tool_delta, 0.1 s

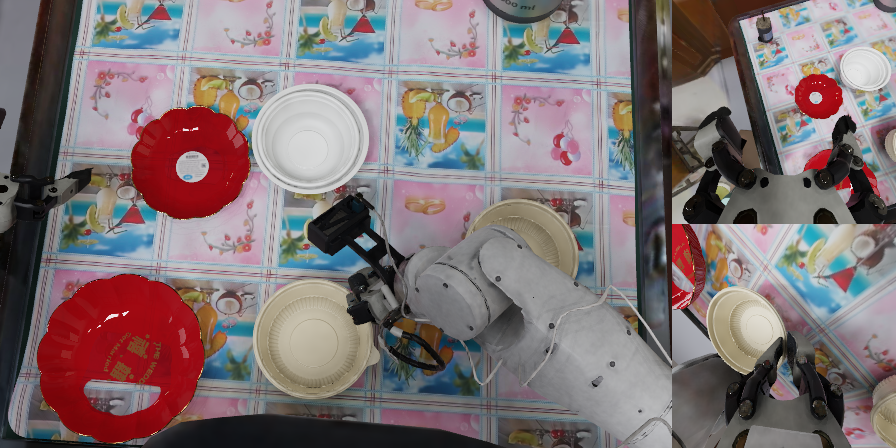R 24 954 153, -46 88 8, 71 32 63, 5. L -330 809 293, 28 58 76, 93 2 -36, 120. Camera 1020, 0 97 25, 100 0 0

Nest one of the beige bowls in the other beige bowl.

R516495456500501500495
